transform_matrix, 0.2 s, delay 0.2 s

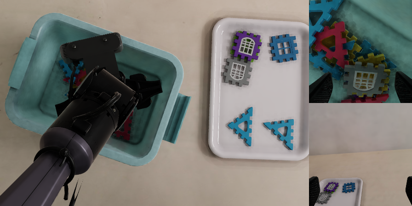R 188 -281 225, 99 11 -12, 9 -99 -12, 100. L 308 135 41, 8 2 -100, 27 -96 0, 73. Camera 264 103 729, 5 -6 -100, 3 -100 7
right matrix: 0.128 0.093 0.987 0.188 -0.104 -0.989 0.106 -0.281 0.986 -0.116 -0.117 0.225; gripper: 0.100
left matrix: 0.960 0.267 0.082 0.308 0.266 -0.964 0.023 0.135 0.085 0.000 -0.996 0.041; gripper: 0.073

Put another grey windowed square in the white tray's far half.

right matrix: 0.128 0.092 0.987 0.188 -0.103 -0.989 0.106 -0.282 0.986 -0.115 -0.117 0.225
left matrix: 0.959 0.272 0.081 0.308 0.270 -0.962 0.026 0.136 0.085 -0.004 -0.996 0.034
